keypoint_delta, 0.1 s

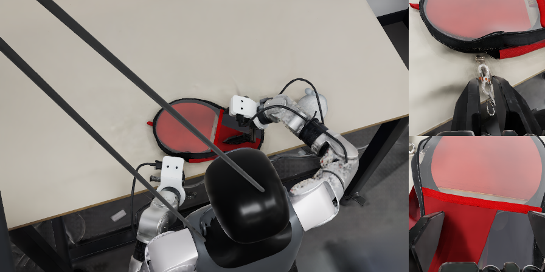R 59 1150 623, -78 63 5, 4 -3 100, 78. L -63 1156 500, 12 62 78, 99 0 -15, 11. Camera 1187, 0 89 46, 100 0 0

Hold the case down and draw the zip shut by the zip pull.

R503511495508507492510514501 L509525480499446534480445532
